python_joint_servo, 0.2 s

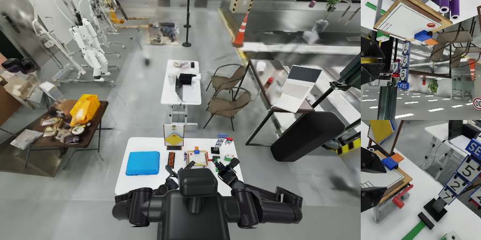R joints -1 -75 50 -137 -114 -32 -35, 390 -225 280, 69 20 -70, -45 -63 -63, 24. L joints -8 40 -68 -113 115 -24 -3, 372 -54 273, 70 -68 -19, 16 -11 98, 8. Camera -81 67 1420, 62 -1 -79, 1 -100 2
right.servo_j([-0.026, -1.311, 0.877, -2.390, -1.990, -0.551, -0.615])
right.gripper.move(0.024)
left.servo_j([-0.148, 0.694, -1.182, -1.977, 2.004, -0.416, -0.049])
left.gripper.move(0.008)

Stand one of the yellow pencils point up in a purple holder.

right.servo_j([-0.037, -1.319, 0.882, -2.327, -1.958, -0.512, -0.602])
left.servo_j([-0.168, 0.697, -1.213, -1.949, 1.821, -0.427, 0.001])
left.gripper.move(0.000)
